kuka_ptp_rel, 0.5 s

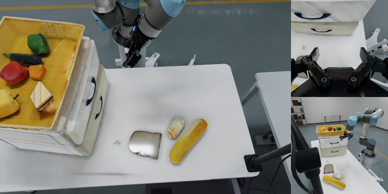R joints 149 -87 -95 -106 66 130, 405 211 336, 19 -46 -87, -92 -39 0, 88. Camera 832 501 967, -42 -21 -88, -43 90 0

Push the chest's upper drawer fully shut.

END
